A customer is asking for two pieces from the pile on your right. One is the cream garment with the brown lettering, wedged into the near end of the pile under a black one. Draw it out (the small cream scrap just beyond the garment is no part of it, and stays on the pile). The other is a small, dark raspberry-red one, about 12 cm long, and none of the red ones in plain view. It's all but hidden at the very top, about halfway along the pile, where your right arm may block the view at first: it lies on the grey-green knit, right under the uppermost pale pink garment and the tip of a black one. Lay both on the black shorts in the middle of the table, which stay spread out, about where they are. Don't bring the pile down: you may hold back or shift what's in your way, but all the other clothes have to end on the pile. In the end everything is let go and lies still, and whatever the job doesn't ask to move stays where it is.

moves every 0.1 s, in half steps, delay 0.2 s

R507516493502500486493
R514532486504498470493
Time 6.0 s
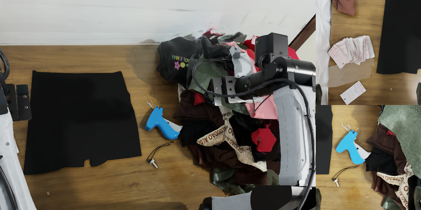C551 R583645377485589542596502530097 L454642338485587547595501530098

R520546480505498458489
R525540479508498453492
R532536484512500449488
R536536486512500447492
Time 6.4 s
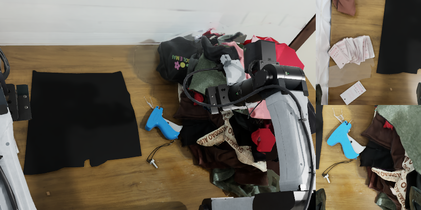C551 R584654373500591541593485533083 L454642338485587547595501530098

R538536486512502447489
R540534487514502447493
R540532489514502447489
R540532487516504448492
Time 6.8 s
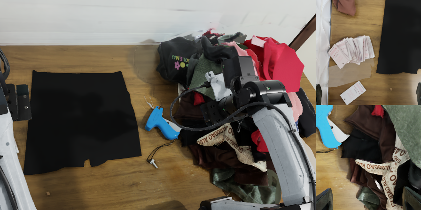C551 R587661370519588543586464537071 L454642338485587547595501530098

R540530489516504448489
R538528486516504446492
R540526487516504446489
R538526486518504446492
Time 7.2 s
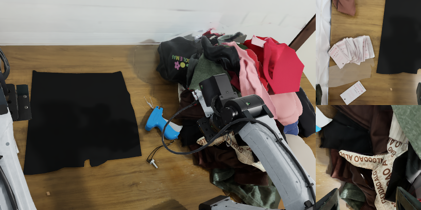C551 R591670367539580547572442538057 L454642338485587547595501530098

R533510492517506462500
R531504494518506466492
R527502495518504468492
R525510489514502465500
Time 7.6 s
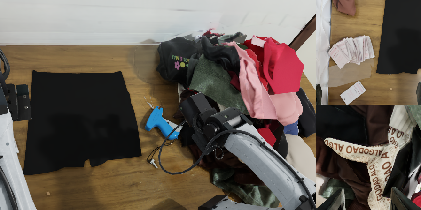C551 R595676365555567551557426536044 L454642338485587547595501530098

R521504492509502473500
R519498494511504475493
R517498496509502477493
R517504492507500475500
